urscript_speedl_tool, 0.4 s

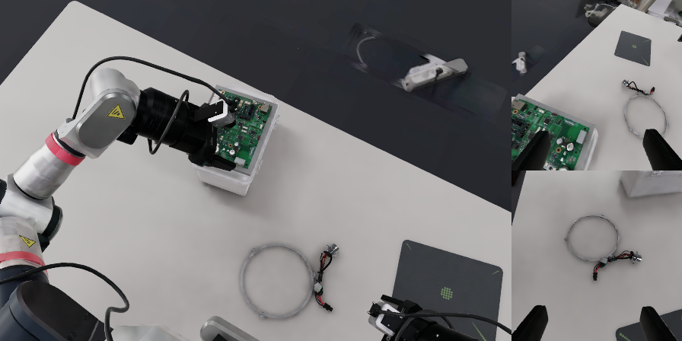R 234 891 18, -53 77 35, 53 -3 85, 88. L -56 808 357, 78 62 -7, 1 -12 -99, 88. Camera 1102, 0 94 35, 100 0 0

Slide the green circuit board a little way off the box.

speedl(in_tool([0.000, 0.000, 0.000, 0.00, 0.00, 0.00]), a=5) # right
rq_move(0) # right
speedl(in_tool([0.045, -0.041, -0.004, 0.15, -0.03, -0.11]), a=5) # left
rq_move(0) # left
